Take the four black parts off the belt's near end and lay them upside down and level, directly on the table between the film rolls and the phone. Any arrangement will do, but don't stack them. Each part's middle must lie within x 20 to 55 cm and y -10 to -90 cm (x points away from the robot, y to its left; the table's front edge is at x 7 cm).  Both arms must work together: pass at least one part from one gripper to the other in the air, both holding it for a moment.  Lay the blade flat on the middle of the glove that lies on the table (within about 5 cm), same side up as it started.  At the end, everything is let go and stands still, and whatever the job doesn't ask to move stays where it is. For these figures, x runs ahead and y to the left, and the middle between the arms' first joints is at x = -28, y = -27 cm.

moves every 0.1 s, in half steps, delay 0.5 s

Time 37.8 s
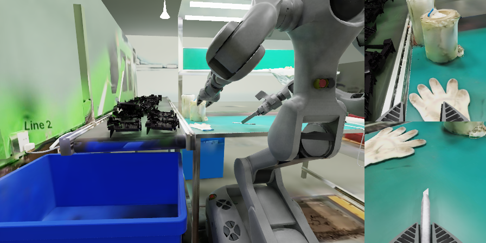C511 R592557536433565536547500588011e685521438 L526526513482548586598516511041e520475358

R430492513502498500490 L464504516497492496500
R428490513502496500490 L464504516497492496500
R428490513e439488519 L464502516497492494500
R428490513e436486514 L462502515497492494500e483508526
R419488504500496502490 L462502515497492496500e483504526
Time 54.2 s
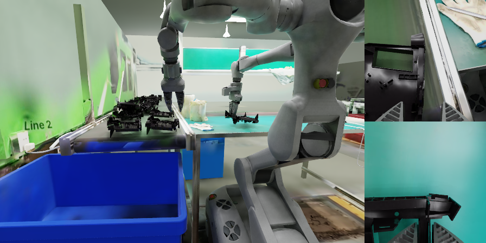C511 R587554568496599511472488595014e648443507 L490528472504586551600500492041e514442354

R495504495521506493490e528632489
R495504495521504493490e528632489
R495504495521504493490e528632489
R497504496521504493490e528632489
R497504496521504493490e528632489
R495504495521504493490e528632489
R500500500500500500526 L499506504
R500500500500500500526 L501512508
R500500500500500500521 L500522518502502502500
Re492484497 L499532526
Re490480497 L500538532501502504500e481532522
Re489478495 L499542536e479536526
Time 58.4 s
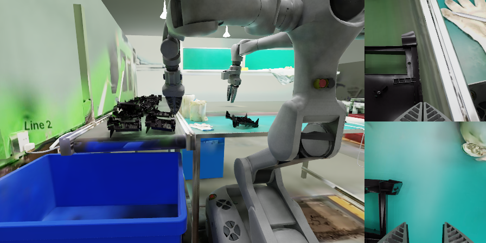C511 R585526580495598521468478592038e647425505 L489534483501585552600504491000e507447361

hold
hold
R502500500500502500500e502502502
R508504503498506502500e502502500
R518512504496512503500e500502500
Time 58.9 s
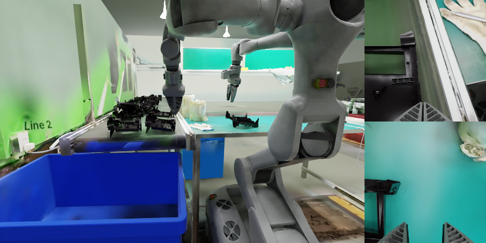C511 R585525580494597522468477592038e647425505 L490534483502585552600504491000e507447362

R527518507494518503500e498502500
R535522512493524505500e496506499
R537524511491528507500e496506499
R544524518491532507500e496508499
R546522522491536509500e494508499
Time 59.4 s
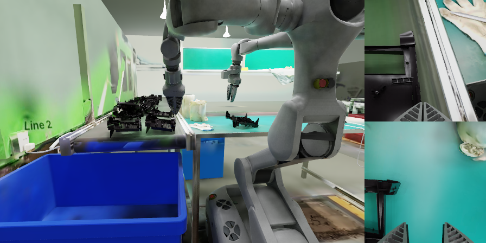C511 R585525580494597522469478592038e647425506 L490534483502585552600503491000e507447362

R546520522493538511500e494506499
R545516526492540513500e494506499
R546508534494542513500e494510499
R538502535496544518500e492510499
R531496538498542518500e490510497
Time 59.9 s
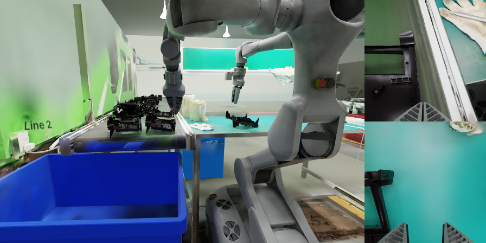C511 R594529584493598516493483598038e646425505 L490534483502585552600503491000e507447362

R534486547500542518500e490516499
R519478543499540522500e488516497
R516472546501536520500e490518499
R504466545503532523500e490520499
R493458543503530523500e490520497
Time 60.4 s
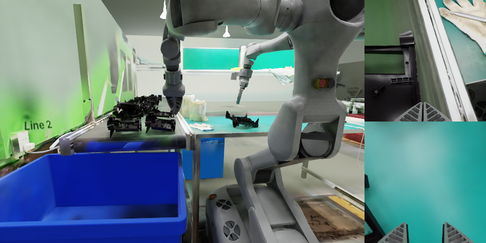C511 R603530591484598515530490595038e644427504 L490534483502585552600503491000e507447362

R483452540505526523500e488522497
R474450533505520523500e486526496
R472450527503518523500e490528497
R465450520503514523500e492522497
R454450510503508521500e490522497
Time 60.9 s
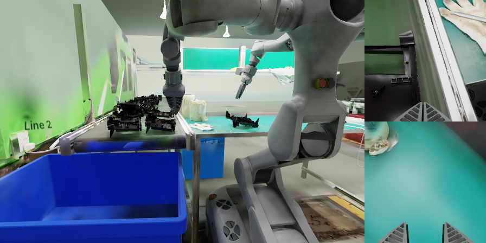C511 R604522601471593522556498583038e641430504 L490534483502585552600503491000e507447362

R442454497501504520500e491524495
R445460491500502518500e492522497
R451466488500500514500e496520498
R459474487501498510500e496520498
R458480483498496512500e496516498
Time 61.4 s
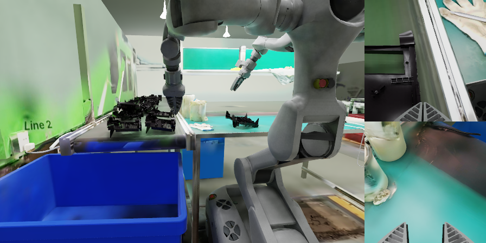C511 R594505610455583533569509572038e638436502 L490534483502585552600503491000e507447362

R468486484497498508500e498514500
R476492485497498506500e498512500
R496496498e498508498
Re498506498
R500506498
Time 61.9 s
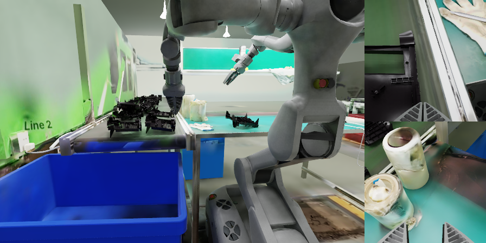C511 R581495607444576533566516573038e636440501 L490534483502585552600503491000e507447362

R502504500
R502504498
R500504498
R500504498
R500504498
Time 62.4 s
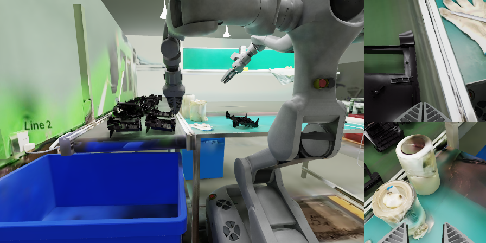C511 R575492604440574531564520574038e636442502 L490534483502585552600503491000e507447362

hold
hold
hold
hold
hold
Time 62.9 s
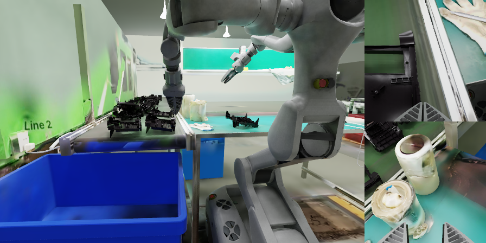C511 R575492605440574531564520574038e636442502 L490534483502585552600503491000e507447362

R500500498 L500504502502498502540
R500502498 L499510504504496502540
R502504496504498501500 L496518514507492505529
R503504492e512558503 L493526521511490509507
R504512486504496502500 L493528527513490510500e513528490
R515512492506498503500 L488530531513488510500e511526495
R508514483505496505500 L491530527509490507500
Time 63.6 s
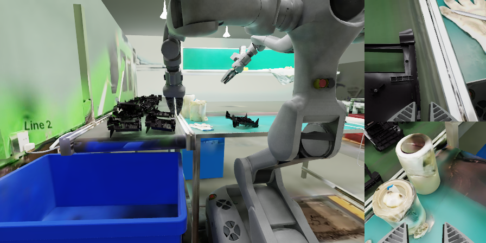C511 R575492604440574531564521574038e636444501 L490535483501585552600504492024e507448361

R507516479508494503500 L495524528507494505500
R507518477508492503500 L491514527505498505500
R507520475507492505500e545572496 L487510523
R508520471509490505500e549574492 L488506517502500502460
R515522474512492503500 L488500513502500502460
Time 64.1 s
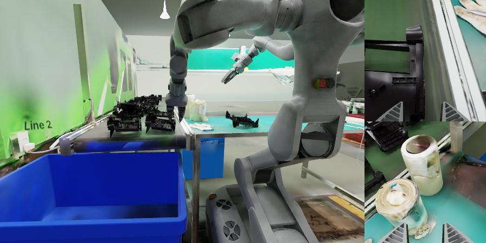C511 R575493601437571532561518577038e640457502 L489545487491581557600510501041e510455360

R510522469511490505500 L497498508502500502480
R503520462511488505500 L499498506500500500484
R503518462511488505500e545560479 L498496504500500502484
R505516464511488505500e551554480 L498496502502500502484
R514522471512492503500 L498490502
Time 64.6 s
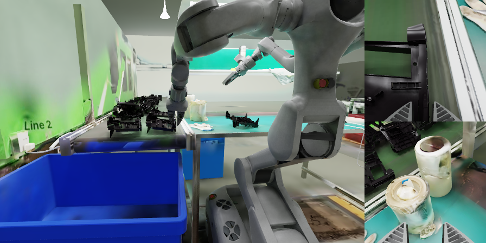C511 R576496595432566533554514583038e648474500 L488549491489580559599511503019e508458362

R508520469511490505500 L498484502
R506518467511490505500 L498470502500500498490
R505518464511490505500e546544472 L500460502e496478499
R503516464511488507500e554540473 L499444504503502494490e496468498
R514522471514490504500 L498438500503504488490
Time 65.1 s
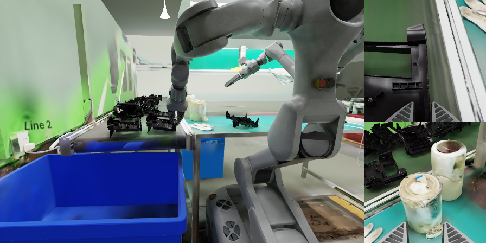C511 R577499587426559532546508589038e656487495 L488549491489580559599512502017e508458362

R510520469514490504500 L502438498503504480490
R506516467511490505500 L504438499503504476490
R505516464511488505500e544528469 L514444504505506472490
R505516462511488505500e550526470 L523452507506508469490
R510520469512490503500 L537460513506508469490
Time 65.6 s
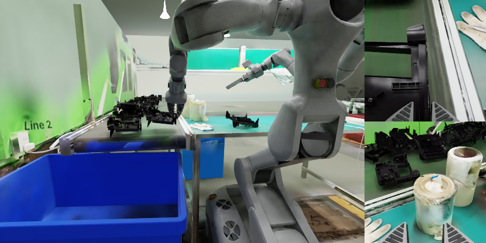C511 R578503578420551531536500593038e666499487 L488538492493579561600508502017e508454362

R506518467511490505500 L546464518508506469490
R506514467511490505500 L556470521508506469490
R505514462511488505500e540518467 L559472526508506469490
R505510462511488505500e546514470 L561470528510508469490
R508512469514490504500 L561470528510508471490
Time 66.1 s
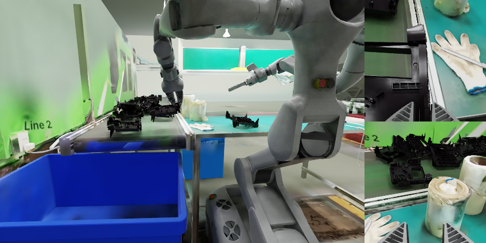C511 R579507570415544528527492596038e675506479 L493524492517576563598482495017e506449363

R502508466513490506500 L561470526510506471490
R504500466511490507500 L563470526510506469490
R505496464511488505500e533504480 L561470528510508469490e485504524
R505494464511488505500e536500484 L561470528510508469490e485502526
R506492469511490505500 L561474524508506469490
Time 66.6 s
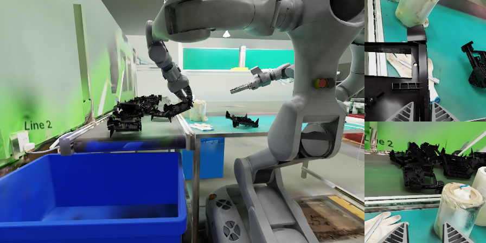C511 R581510562410537524518483597038e683511471 L509518497542563565588455488017e503449367

R504488468511488505500 L561472524508506469490
R504480468513488506500 L561468528510508469490
R504480470511490505500 L559468528510508469490
R504480470511490505500e533492496 L559466528510506471490
R504478470511490505500e536490499 L561466528510506471490
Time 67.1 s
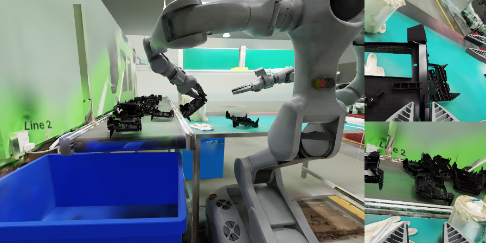C511 R582509554407530519511473596038e689513465 L527512502562544565570432479017e500452373

R505484476510490503500 L561466528510508469490
R501484478508492503500 L557466527512506471490
R500490484506494503500 L532474520508502483490
R502490486504496502500e520492501 L526476517508502485490
R503490490504496502500e526490503 L532478516506504483490
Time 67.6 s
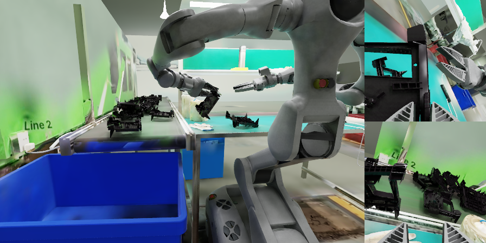C511 R582505548404524513504465594038e693513463 L542507506574522563548417472017e497457379

R501494490506496501500 L530476518508504485490
R499490496 L520478515507502491490
R499492494 L514482514505502493490
R499492494 L517484510505502491490
R499492494502498502500e516490504 L513484510505500493490
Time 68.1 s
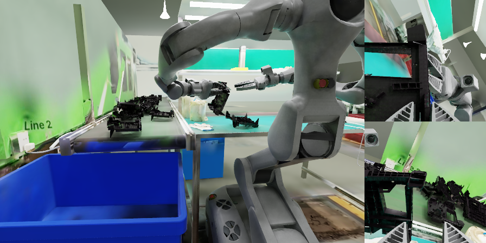C511 R583502543403521509500460591038e697512463 L556502510580500559525410465017e496463387

R499492496e518490504 L509486509505500495490
R500494498 L509488507503500494490
R498492498504498501500 L507488507
R499492496 L507490507502500496490
R499494496 L509490507503502494490
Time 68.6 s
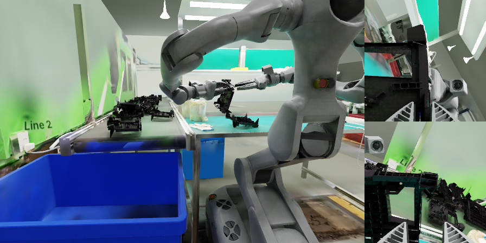C511 R583501542402520508498458591038e700511463 L562500512581490557516409462017e495466392

R499496496 L507488509505502495490
R499494496e510494503 L501488508
R499496496e510494503 L499492506
R500496500 L498494504
R498496498 L498496504
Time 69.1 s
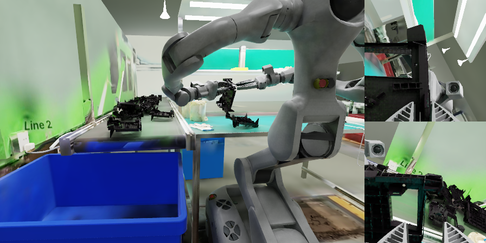C511 R583501542402520508498457590038e702510463 L564499513581486557511408462017e495468393

L500496502
L500496502
L500496502
hold
hold
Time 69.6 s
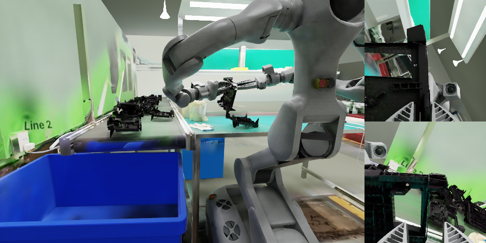C511 R583501541402520507498456590038e703509463 L565498514581484556509409461017e495469394

hold
hold
R494500499
R488502500498500498500
R476502501495502493500
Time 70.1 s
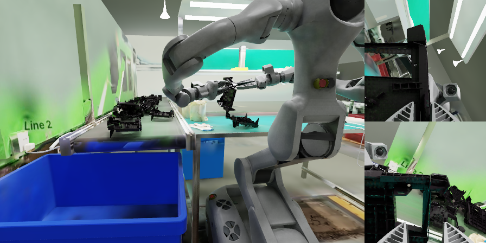C511 R583500541402520507498456590038e703509464 L565497514581484556509409460017e495469395

R465504504493504491500
R453506506493504489500
R445508507495506491500
R446506509499504496500
R451510508
R462510511
R471508508
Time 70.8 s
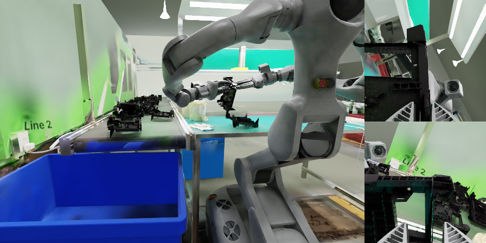C511 R577501540403524507497460592038e701509466 L565497514581484556509409460017e495469395

R483508508500502498461
R491506507498502498461
R496506499498500498482
R498506498500500498485
R500506498500500498485
